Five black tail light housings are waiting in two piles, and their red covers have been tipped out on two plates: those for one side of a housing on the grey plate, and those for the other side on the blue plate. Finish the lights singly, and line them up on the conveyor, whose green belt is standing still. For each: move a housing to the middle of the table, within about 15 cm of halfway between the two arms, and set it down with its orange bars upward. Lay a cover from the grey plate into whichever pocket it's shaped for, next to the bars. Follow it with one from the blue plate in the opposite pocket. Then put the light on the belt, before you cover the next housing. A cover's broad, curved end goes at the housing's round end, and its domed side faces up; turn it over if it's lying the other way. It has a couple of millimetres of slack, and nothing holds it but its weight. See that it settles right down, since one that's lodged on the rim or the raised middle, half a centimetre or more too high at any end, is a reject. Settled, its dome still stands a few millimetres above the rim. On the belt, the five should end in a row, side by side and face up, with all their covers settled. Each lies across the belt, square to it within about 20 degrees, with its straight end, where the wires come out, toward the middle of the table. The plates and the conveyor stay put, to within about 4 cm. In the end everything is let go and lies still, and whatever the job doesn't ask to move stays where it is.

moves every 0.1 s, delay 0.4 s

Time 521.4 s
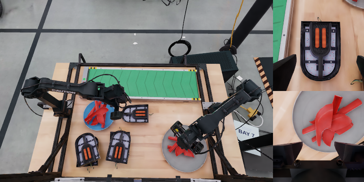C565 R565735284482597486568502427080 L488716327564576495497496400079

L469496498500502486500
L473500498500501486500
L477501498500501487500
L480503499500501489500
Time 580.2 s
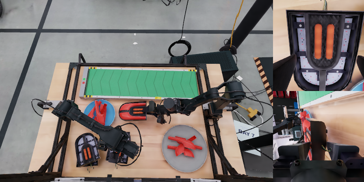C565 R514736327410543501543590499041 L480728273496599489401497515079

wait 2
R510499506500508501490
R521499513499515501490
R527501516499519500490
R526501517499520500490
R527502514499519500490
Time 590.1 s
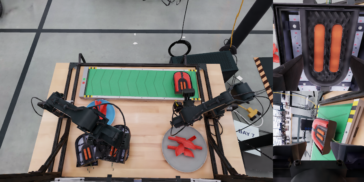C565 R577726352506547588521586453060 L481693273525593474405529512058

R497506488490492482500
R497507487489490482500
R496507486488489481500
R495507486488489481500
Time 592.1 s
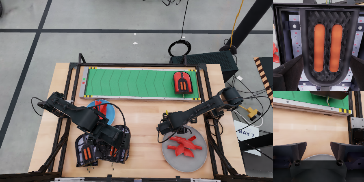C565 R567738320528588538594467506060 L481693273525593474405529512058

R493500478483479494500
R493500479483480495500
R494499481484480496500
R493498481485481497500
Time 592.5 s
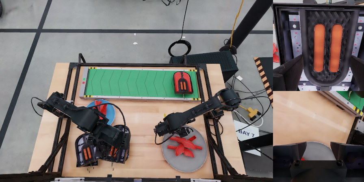C565 R565738311530592525583462541060 L481693273525593474405529512058

R494498481485482497500
R495498482486482498500
R495498484487483499500
R495498485488485499500
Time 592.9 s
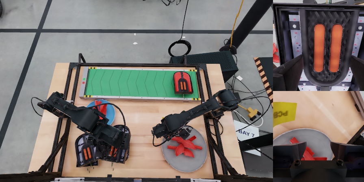C565 R562738304532594512566469569060 L481693273525593474405529512058

R495497486488486500500
R496497487489487500500
R497497489491489500500
R497498490492491500500
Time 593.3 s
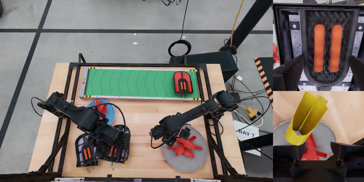C565 R560738297533594501547482586060 L481693273525593474405529512058

R497498492494492501500
R497498494495493501500
R499499496496495500500
R499500497498497500500
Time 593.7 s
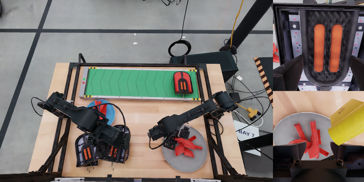C565 R559737292534594493534494594060 L481693273525593474405529512058

hold
hold
hold
hold
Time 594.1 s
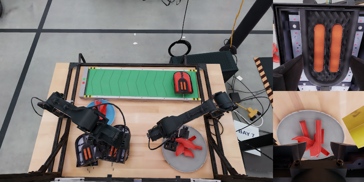C565 R558736290534594491527500596060 L481693273525593474405529512058

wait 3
L501503504500497501490
L504509514499488504490
L507514526497478506490
L508518533496472507490
L506518531497473506490
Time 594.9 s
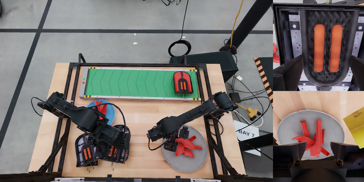C565 R558736290534594491526500596060 L481693273525593474405528512058

L503513521498482504490
L500505509499492502490
L499501502
hold
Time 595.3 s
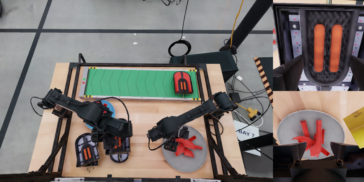C565 R558736290534594491526500596060 L484700285525595479405520478058

hold
hold
hold
hold
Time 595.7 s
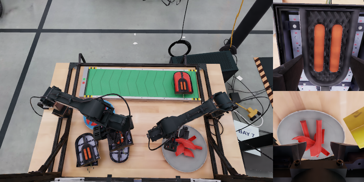C565 R558736290534594491526500596060 L484701287525595481406519471058

L503501501500499500490
L508507506499493501490
L515515512498486503490
L521523519498479505490
L525528525497474506490
L527533530497469506490
L528537535496466506490
L526540539496464507490
L523541542496464506490
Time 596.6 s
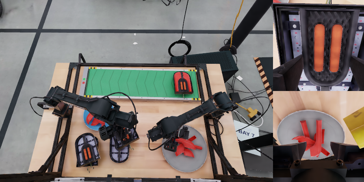C565 R558736290534594491526500596060 L491709294524596484416513447058

L519540542496465506490
L515538540496467505490
L511534537497470504490
L508529531498475503490
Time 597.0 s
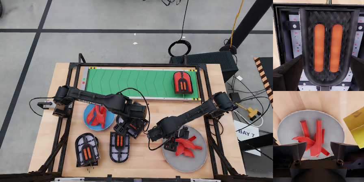C565 R558736290534594491526500596060 L501724309522597492451503413058

L505521524498481502490
L503513514499489501490
L500506506500496501490
hold
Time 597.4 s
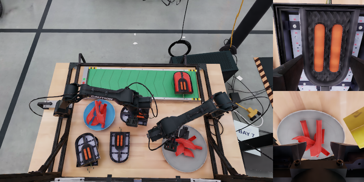C565 R558736290534594491526500596060 L506738324519598497491498400058

hold
hold
hold
L500506500
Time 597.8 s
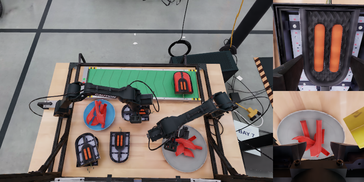C565 R558736290534594491526500596060 L507741328518598498501498400058

L500512500
L500516500
L501515500
L501509500
L500505500
L500503500
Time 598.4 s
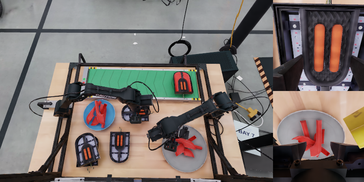C565 R558736290534594491526500596060 L507745328518598498501498400058

L500503500
L500504500
L500503500500500499514
L500501500500500499513
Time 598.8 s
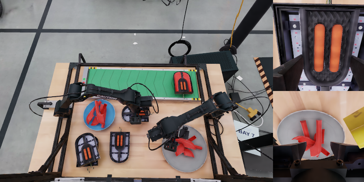C565 R558736290534594491526500596060 L507748328518598498500498400058

L500501500500500500511
hold
hold
hold
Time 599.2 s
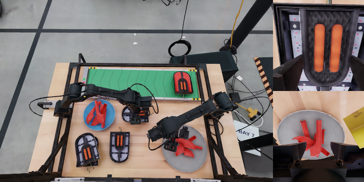C565 R558736290534594491526500596060 L507749328519598498500498400068

hold
L499495500
L499489500
L500485500
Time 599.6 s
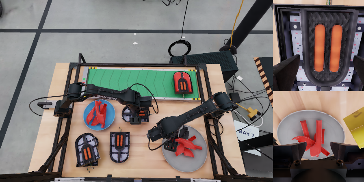C565 R558736290534594491526500596060 L507749328519598498500498400069

L500485500
L500479501500500500510
L500473501500500499510
L500482500500500499506
L500494500
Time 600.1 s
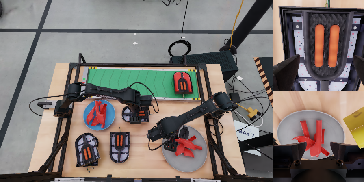C565 R558736290534594491526500596060 L507744328518598498500498400069

hold
hold
L500499500
L498494500500500498500
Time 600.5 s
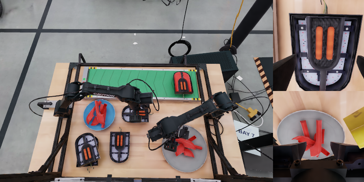C565 R558736290534594491526500596060 L507737328519598498500498400079

L495488500500500495500
L492482500499500493500
L489476500499500491500
L485473500499500489500
L482471499499501487500
L478472499499501486500
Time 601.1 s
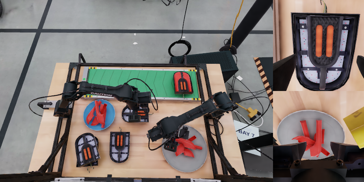C565 R558736290534594491526500596060 L505733328524597498500498400079

L474472499499501484500
L471474499499501484500
L468477498499501483500
L467481499499501483500
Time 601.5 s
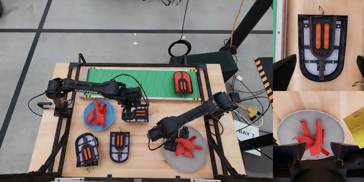C565 R558736290534594491526500596060 L498722328540591496499497400079

L466485498499501482500
L466489498499501482500
L467493497500501483500
L469497498500501483500
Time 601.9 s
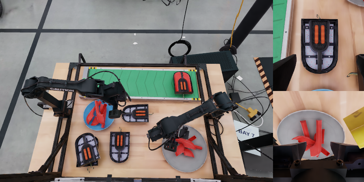C565 R558736290534594491526500596060 L486712327561579495497496400079

L472501499500501484500
L475504499500502485500
L478506498500502487500
L482507498501501488500
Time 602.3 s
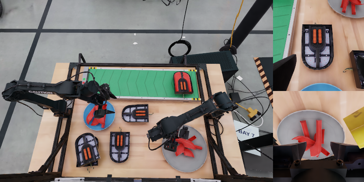C565 R558736290534594491526500596060 L473709326578562493495496400079

L486507498501501489500
L490506499500500491500
L493505499500500494500
L495503499500501497500
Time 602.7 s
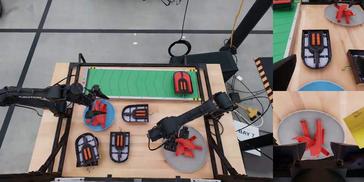C565 R558736290534594491526500596060 L464710326588546492492498400079

L498501500
hold
hold
hold
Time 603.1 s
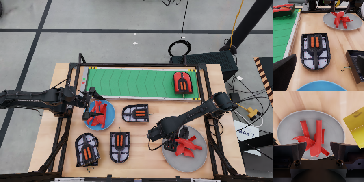C565 R558736290534594491526500596060 L461712325592538491491499400079

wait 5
R502508500498501500495
R505516499497502500495
R507521499496501499492
R506520499496501499492
R506517499498501499492
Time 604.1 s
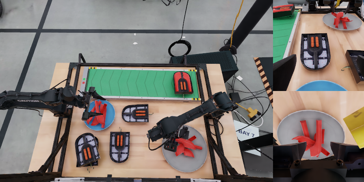C565 R559737290535593491527500596059 L461712325592538491491499400079

R505514498499500499492
R505513498500500500492
R505513497500500500492
R503509498500500500495
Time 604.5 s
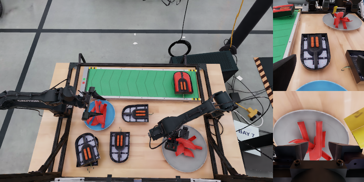C565 R561745290535593485529505596048 L461712325592538491491499400079

R501504499
R501502500
R501503500
R502503500
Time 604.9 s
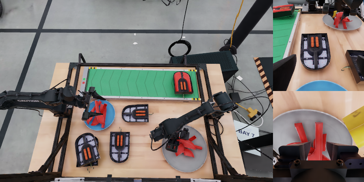C565 R563750289535593485528505596037 L461712325592538491491499400079

R502503500
R501502500500500500495
R500501500500500500495
R500500500500501500492
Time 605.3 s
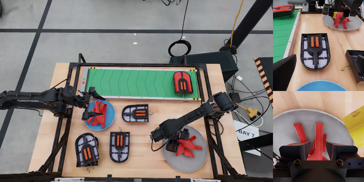C565 R563751289535593485528505596037 L461712325592538491491499400079

R500500500500500500492
R500500500500500500492
R501500500500500500492
R500500500500500500492
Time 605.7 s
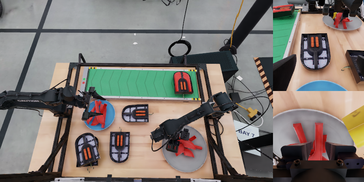C565 R563751289535593485528505596030 L461712325592538491491499400079

R500500500500500500492
R500500500500500500492
R500500499500500500495
R500500500500500500495
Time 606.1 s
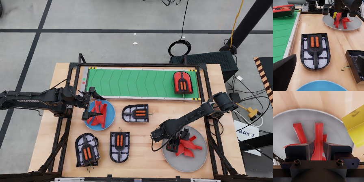C565 R563751289535593485528505596019 L461712325592538491491499400079

R500497500500500500506
R500494500
R500492500
R500492500
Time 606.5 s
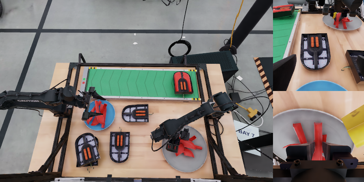C565 R563751289535593485528505596018 L461712325592538491491499400079

R500484500
R501477501
R501473501
R501473501
